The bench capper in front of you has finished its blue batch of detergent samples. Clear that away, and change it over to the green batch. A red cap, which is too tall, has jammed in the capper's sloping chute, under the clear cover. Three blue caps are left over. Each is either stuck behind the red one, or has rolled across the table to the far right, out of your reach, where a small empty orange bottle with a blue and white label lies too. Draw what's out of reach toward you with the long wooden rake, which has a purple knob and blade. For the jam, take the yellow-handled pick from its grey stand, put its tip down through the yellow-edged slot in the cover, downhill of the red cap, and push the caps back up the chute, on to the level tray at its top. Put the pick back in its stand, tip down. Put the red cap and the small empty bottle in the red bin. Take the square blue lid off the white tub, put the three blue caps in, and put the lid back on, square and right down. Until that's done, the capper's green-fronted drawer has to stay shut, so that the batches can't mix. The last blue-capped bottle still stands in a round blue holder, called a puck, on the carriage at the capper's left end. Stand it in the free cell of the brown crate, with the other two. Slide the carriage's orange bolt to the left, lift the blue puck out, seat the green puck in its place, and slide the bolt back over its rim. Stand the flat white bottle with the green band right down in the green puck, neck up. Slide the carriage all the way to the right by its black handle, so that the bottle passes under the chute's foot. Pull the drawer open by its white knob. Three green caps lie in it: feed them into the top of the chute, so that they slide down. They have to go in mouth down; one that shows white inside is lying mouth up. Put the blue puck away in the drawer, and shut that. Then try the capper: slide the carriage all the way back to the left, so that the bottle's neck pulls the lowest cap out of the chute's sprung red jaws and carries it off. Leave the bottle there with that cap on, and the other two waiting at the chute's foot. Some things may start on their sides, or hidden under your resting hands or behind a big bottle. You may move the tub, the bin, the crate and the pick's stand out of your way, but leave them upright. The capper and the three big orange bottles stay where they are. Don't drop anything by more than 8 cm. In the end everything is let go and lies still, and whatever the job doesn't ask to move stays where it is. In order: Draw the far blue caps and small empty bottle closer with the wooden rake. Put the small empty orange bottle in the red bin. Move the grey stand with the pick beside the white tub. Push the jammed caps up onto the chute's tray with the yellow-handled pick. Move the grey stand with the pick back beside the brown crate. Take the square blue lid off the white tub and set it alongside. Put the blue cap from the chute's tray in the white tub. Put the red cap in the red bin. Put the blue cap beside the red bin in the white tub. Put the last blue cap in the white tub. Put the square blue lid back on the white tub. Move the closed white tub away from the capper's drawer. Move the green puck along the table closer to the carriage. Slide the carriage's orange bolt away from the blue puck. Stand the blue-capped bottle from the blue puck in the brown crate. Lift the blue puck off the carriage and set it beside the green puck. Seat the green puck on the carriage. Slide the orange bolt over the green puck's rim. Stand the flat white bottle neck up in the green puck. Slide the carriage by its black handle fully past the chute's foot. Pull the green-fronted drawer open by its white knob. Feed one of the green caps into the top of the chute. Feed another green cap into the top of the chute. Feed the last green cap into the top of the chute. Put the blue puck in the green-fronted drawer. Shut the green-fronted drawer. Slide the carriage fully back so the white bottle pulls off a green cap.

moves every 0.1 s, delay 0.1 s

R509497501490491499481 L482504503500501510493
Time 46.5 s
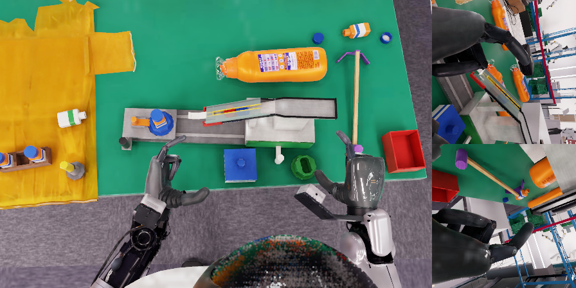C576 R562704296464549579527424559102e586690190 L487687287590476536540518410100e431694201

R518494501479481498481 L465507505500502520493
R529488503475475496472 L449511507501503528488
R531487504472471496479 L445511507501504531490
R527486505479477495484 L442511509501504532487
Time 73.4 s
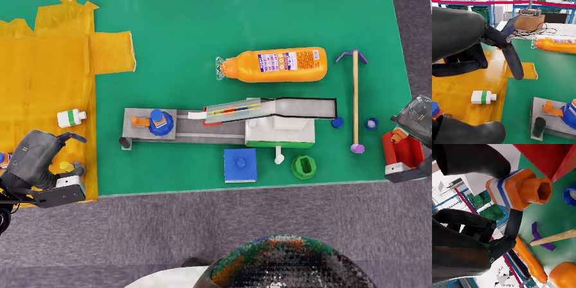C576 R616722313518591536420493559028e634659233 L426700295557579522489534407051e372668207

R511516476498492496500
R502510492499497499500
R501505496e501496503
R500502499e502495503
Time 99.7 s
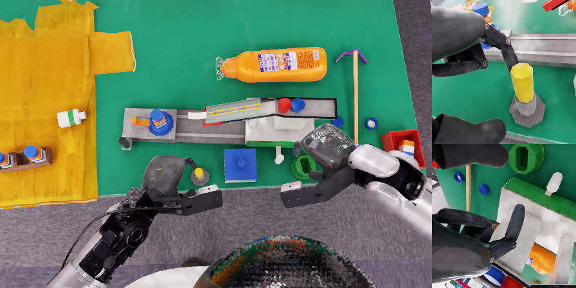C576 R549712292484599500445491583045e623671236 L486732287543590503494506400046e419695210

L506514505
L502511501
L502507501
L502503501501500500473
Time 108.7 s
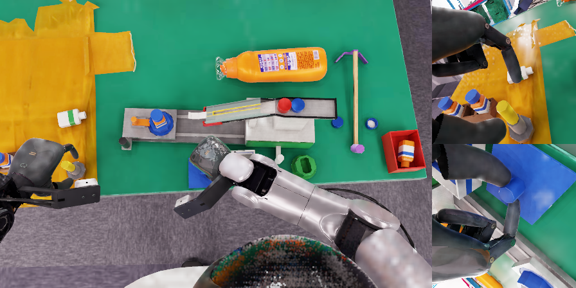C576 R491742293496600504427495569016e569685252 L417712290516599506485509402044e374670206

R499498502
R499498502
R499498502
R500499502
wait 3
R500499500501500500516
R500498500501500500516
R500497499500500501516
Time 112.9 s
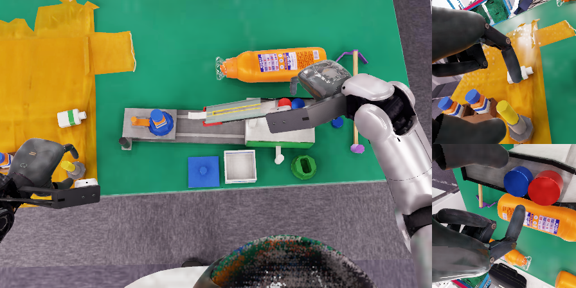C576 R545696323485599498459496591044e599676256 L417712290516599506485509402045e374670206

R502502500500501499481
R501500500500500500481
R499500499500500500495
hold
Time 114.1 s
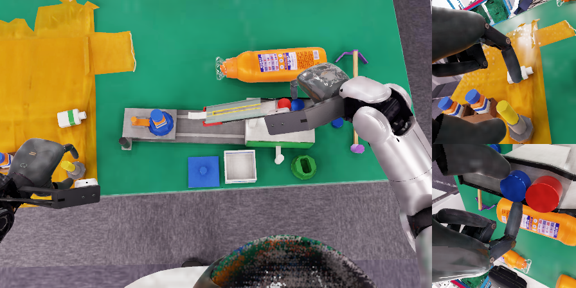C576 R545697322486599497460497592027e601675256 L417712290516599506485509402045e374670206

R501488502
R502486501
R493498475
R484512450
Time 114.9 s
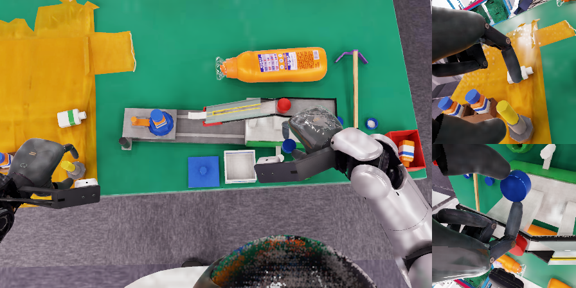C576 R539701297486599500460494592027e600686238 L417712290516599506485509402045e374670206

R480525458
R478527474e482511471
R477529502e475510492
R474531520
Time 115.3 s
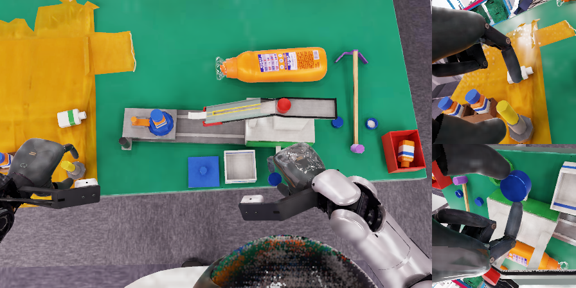C576 R531711283486599500460494592027e596691225 L417712290516599506485509402045e374670206

R475530541
R474530551
R483524537e475499524
R492519517e483501508
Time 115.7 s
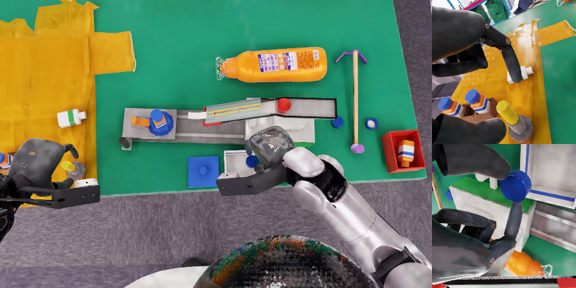C576 R521724298485599499460495592027e587692234 L417712290516599506485509402045e374670206

R497511505
R500504501
hold
hold
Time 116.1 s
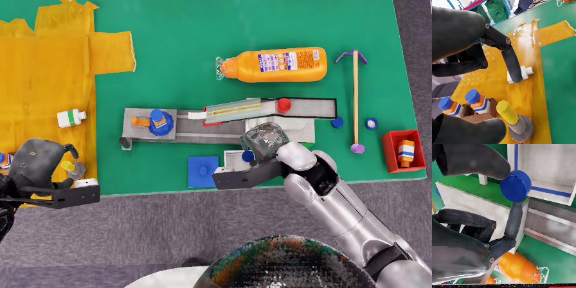C576 R519728300485599499460495592027e584692235 L417712290516599506485509402045e374670206

R499505500
R499511499
R500508499
R500503499
hold
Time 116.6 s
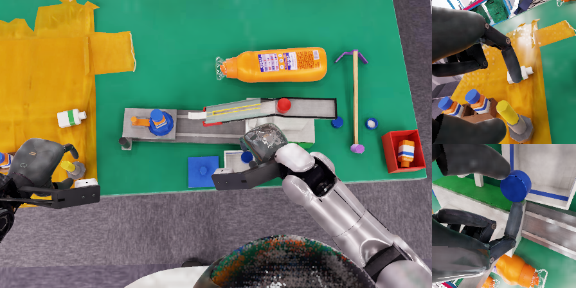C576 R519730300485599499460495592027e584692235 L417712290516599506485509402045e374670206

hold
R500500499500500499516
R501500499500500500516
R500498500500500500508
R501497500
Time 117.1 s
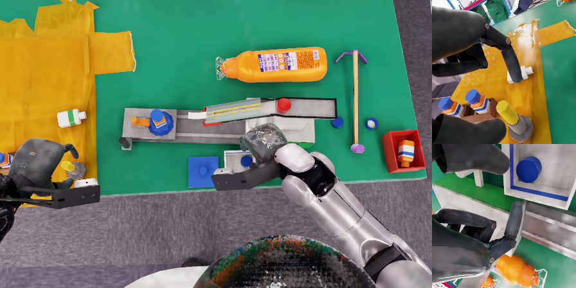C576 R519730300486599499460495592034e584692235 L417712290516599506485509402045e374670206

R501489500
R501482501
R500467489500499501505
R499454476500497501505
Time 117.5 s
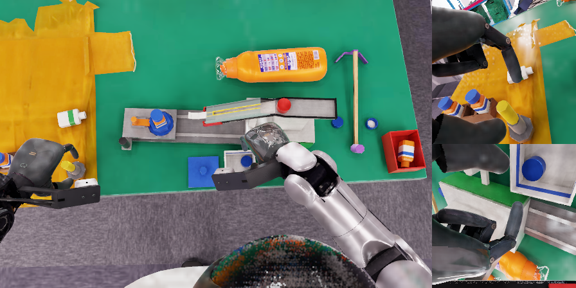C576 R519725299486599498460496591036e583692235 L417712290516599506485509402045e374670206

R502452478500497501506e488505487
R506455487500497500505e483503494
R513460507501498501506
R519465523501497501505
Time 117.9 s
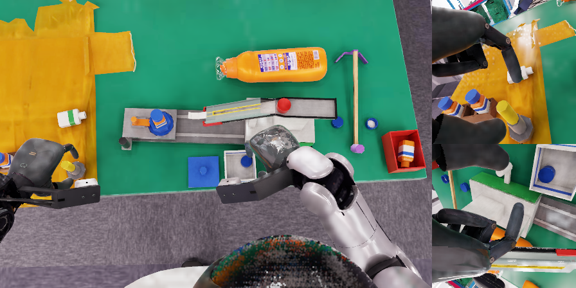C576 R522707292487599497455497589040e581692234 L417712290516599506485509402045e374670206

R527468538501498500506
R531470545501498499505
R534470548501498499505
R533470547501498499500
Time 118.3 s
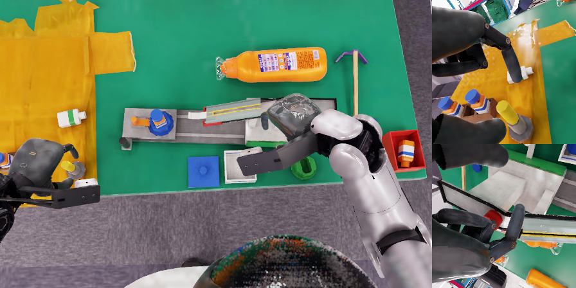C576 R531695306486599495450497587045e587685249 L417712290516599506485509402045e374670206

R527476537501499499505
R519482527e526470523
R509491513e518481512
R507497506
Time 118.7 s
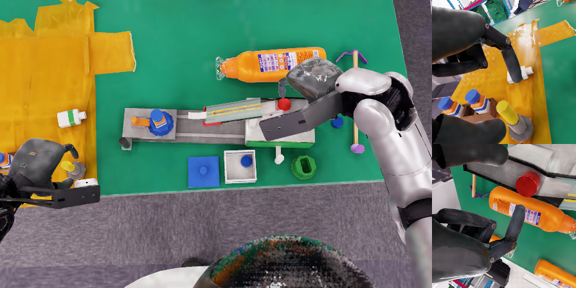C576 R539686319485599495449497586047e596674261 L417712290516599506485509402045e374670206

hold
hold
hold
hold
R496512504500504500492
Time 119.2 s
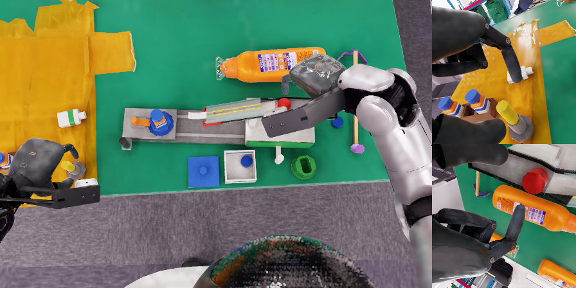C576 R540686320486599495449497586047e597673261 L417712290516599506485509402045e374670206

R490524509500509500492
R491528503499506500500
R495524498
R500515498e508498498
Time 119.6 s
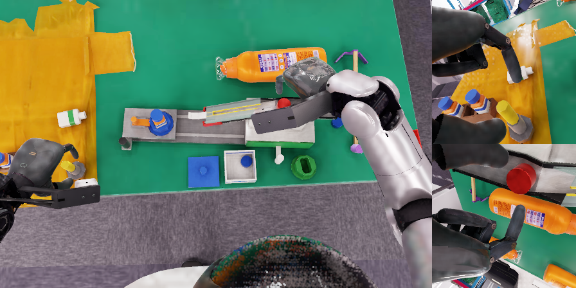C576 R537694323486599497456496590044e595675260 L417712290516599506485509402045e374670206

R501508499e508496500
R502503501500500499481
R501501500500500499481
R500500500500500500495
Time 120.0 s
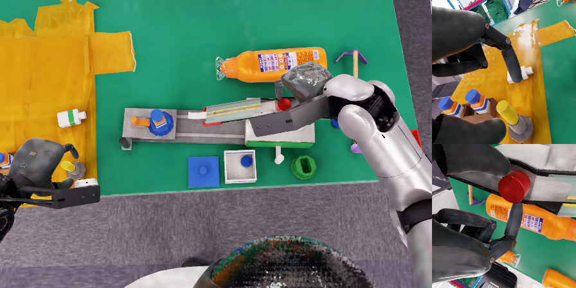C576 R537697322486599497456497590030e597675259 L417712290516599506485509402045e374670206

hold
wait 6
R500496500
R500493499502500501500
R500487500
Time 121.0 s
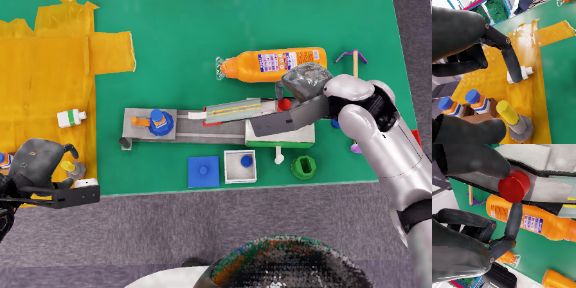C576 R537696322486599497456497590028e597675259 L417712290516599506485509402045e374670206

R501486500
R523490489500503500500
R545495476501504500500
R558502471500506499500e549498461
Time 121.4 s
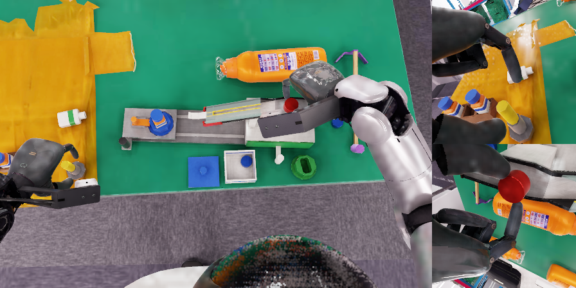C576 R543691319485599499457495590028e601675256 L417712290516599506485509402045e374670206

R558503470499506499500e551491459
R559508476500506499500
R558512479500505499500
R558520486499505498500
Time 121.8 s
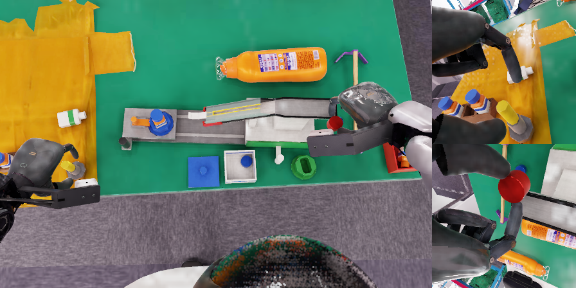C576 R566693309484599500464494593028e620672241 L417712290516599506485509402045e374670206

R556525492499506498500
R555532498499506499500
R555536502499506499500
R554538503498506499500
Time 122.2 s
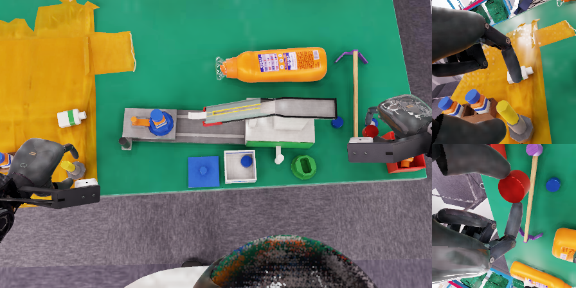C576 R588703309484599502471494596028e631665229 L417712290516599506485509402045e374670206

R553538504498505499500
R552537505499505499500
R552536506500506499500
R532529504500504500500
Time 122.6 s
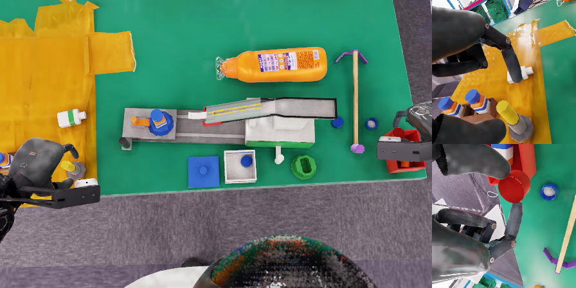C576 R610719312485599502478495597028e632664228 L417712290516599506485509402045e374670206

R512522502
R502511501
R500503501
hold
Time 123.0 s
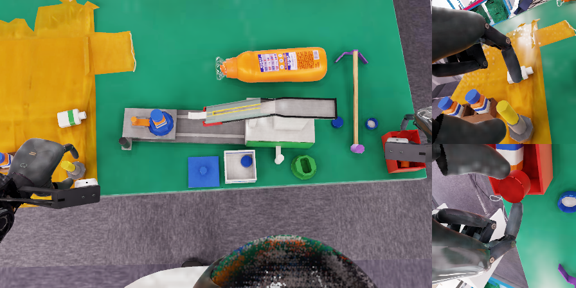C576 R617726312485599502481495598028e630666231 L417712290516599506485509402045e374670206

hold
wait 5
R500504499
R499508499
R499508499
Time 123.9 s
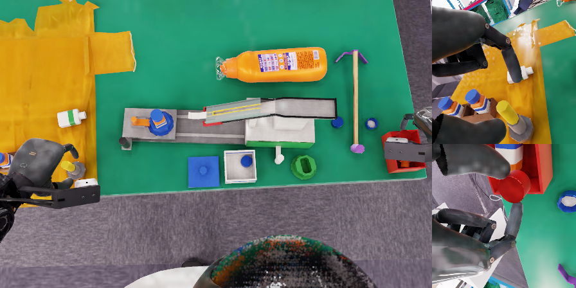C576 R616727312485599502481495598028e629666231 L417712290516599506485509402045e374670206

R499506499
R500503500
hold
hold
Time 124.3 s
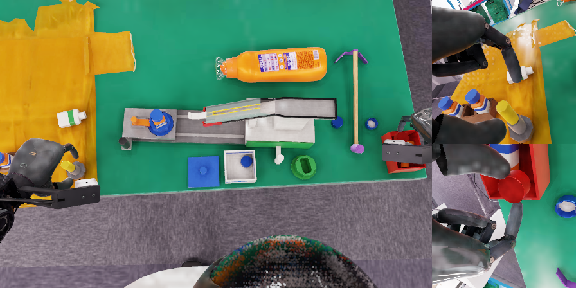C576 R616729312485599502481495598028e629667231 L417712290516599506485509402045e374670206

hold
R500499500500500500516
R500499500500500500516
R500497500500500500508
R501496500
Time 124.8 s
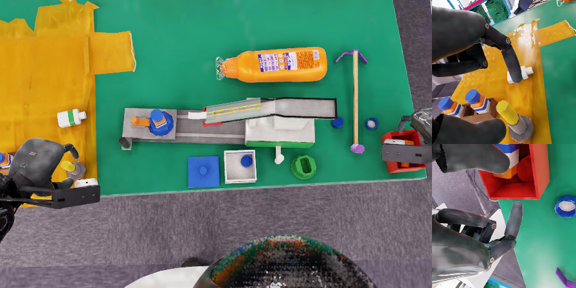C576 R616729312485599502480495598035e629667231 L417712290516599506485509402045e374670206

R502489500
R501483500
R481495518500508494510
R460510536499514488510
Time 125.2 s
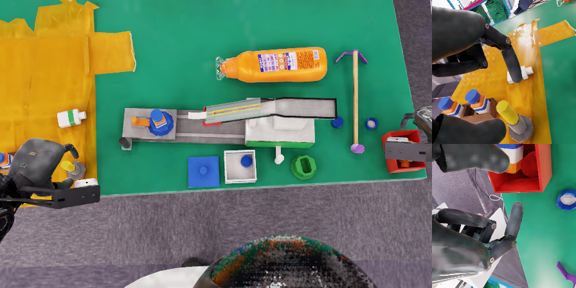C576 R616725314488599502484496599038e629667231 L417712290516599506485509402045e374670206

R460517529500510492510
R477518516501507495507
R494513504500504497500
R496504501
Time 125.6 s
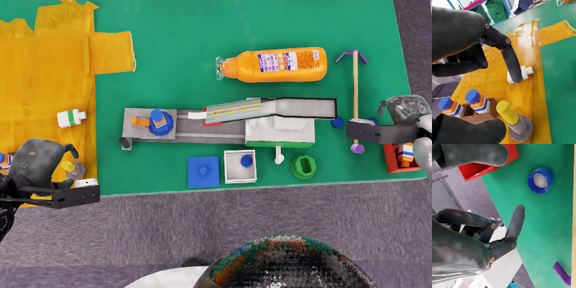C576 R604732322500600503497497600047e620674237 L417712290516599506485509402045e374670206

hold
hold
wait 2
R501512506
R502524513
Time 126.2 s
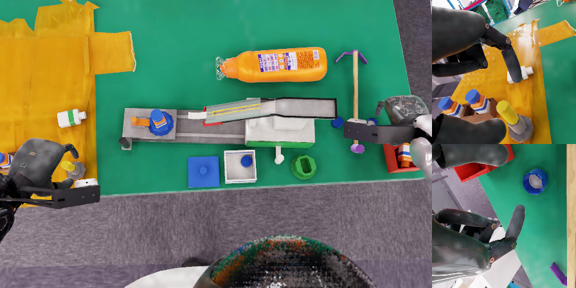C576 R604733323500600503498497600047e619675238 L417712290516599506485509402045e374670206

R499526509
R498521503
R498513500
R498506500
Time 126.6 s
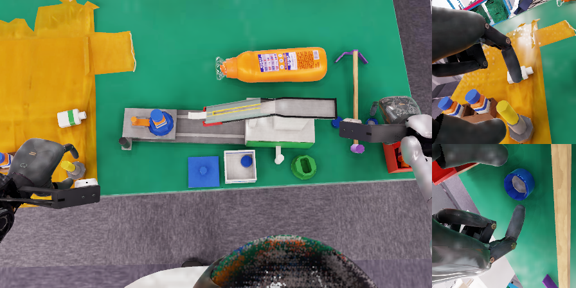C576 R605742326500600503498497600047e614676243 L417712290516599506485509402045e374670206

R499502501500500500474
R499501500500500500474
R499500500500500500490
hold
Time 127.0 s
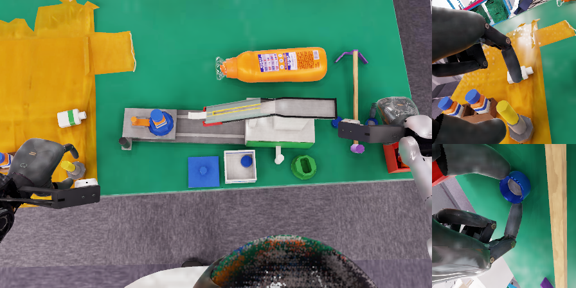C576 R604743326500600503498497600028e613677243 L417712290516599506485509402045e374670206

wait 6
R500497499501500500500
R500493499502500500500
R502485499
R503479499
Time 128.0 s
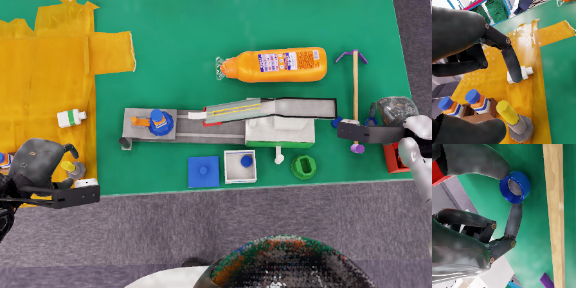C576 R603741326500600505497495600028e615676241 L417712290516599506485509402045e374670206

R494468479501496500500
R485460458500493500500
R478464451500491499500
R473469455500491499500
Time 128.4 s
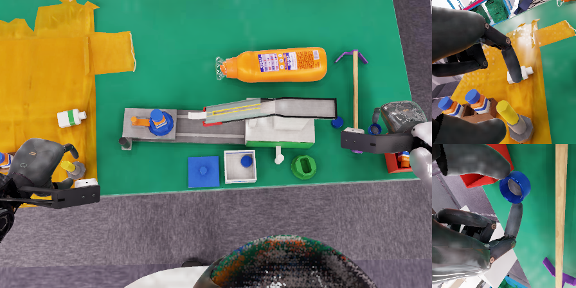C576 R599727315499600505491495599027e623674231 L417712290516599506485509402045e374670206

R460480464499491500500
R450487472500491500500
R439495478500491501500
R433499482500491501500
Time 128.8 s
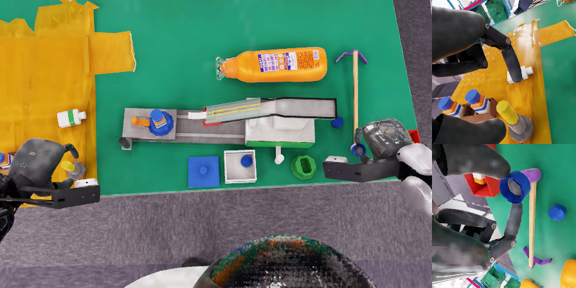C576 R582719301500600505478495598027e625674223 L417712290516599506485509402045e374670206

R431500487500491501500e463530507
R431499490501491501500e456531508
R429501496501491502500
R430503501500491502500
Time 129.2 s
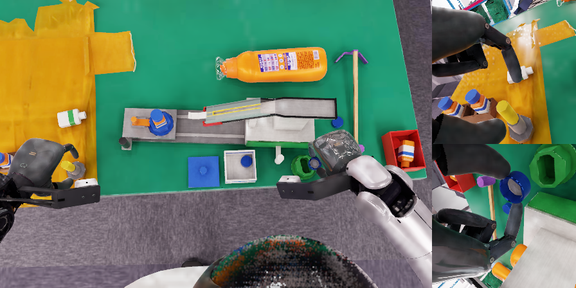C576 R554720294500600505466496594027e610684225 L417712290516599506485509402045e374670206

R431505510500491501500
R432506515501491501500e445513527
R432507518501491501500e443508526
R430508516500491501500
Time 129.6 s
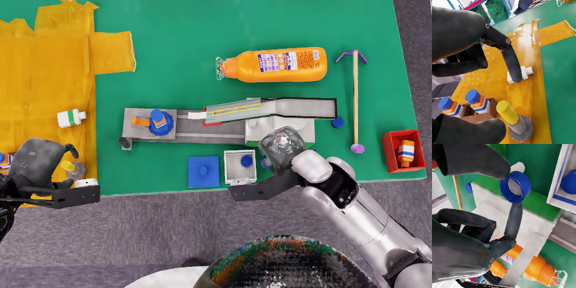C576 R527724296499600505454495589027e591690234 L417712290516599506485509402045e374670206

R454510512500494500500
R478512507
R495509504
R498502501
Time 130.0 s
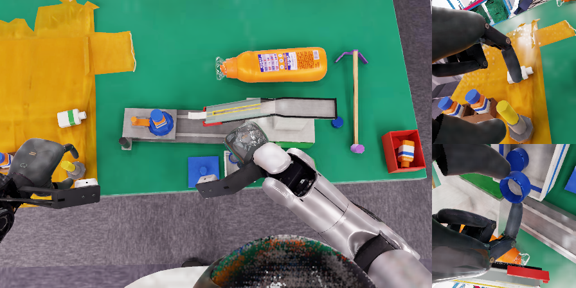C576 R511728299498600504448496586027e578690241 L417712290516599506485509402045e374670206

hold
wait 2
R501503501
R501508501
R501509501
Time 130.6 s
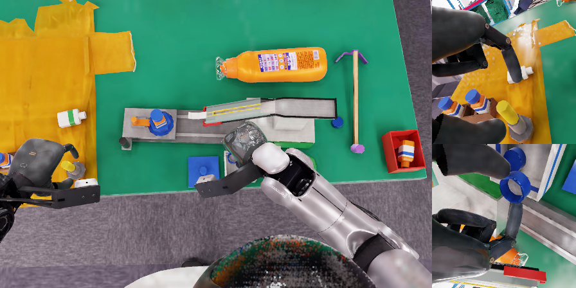C576 R510729300498600504448495585027e578690241 L417712290516599506485509402045e374670206

R501507500
R501504500
hold
hold
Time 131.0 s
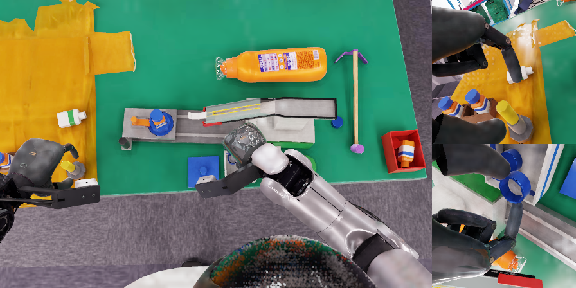C576 R510731300498600504448495585027e578690241 L417712290516599506485509402045e374670206

hold
R501500500500500500516
R501499500500500500516
R501498500500500500508
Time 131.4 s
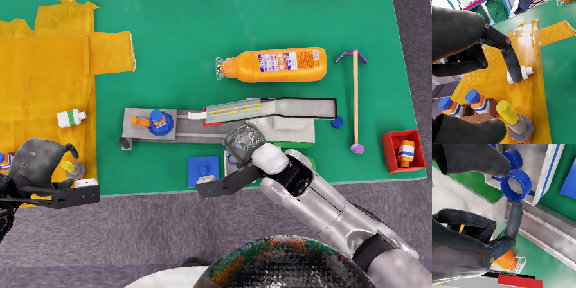C576 R511731300498600504448495585032e578690241 L417712290516599506485509402046e374670206

R500496500
R502489497
R503483493
R530489491500501500505
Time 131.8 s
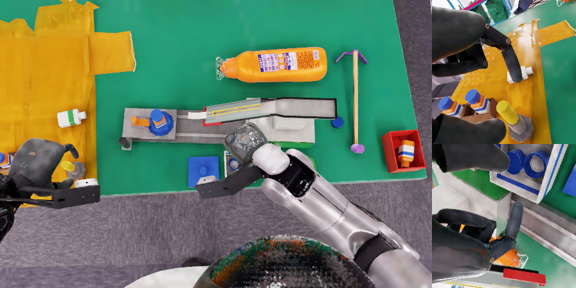C576 R511728299498600504448495585036e580690240 L417712290516599506485509402046e374670206

R556497490500503500505
R570503491500505498505e548499471
R569502490500504498500e546495470
R568502490500504498505
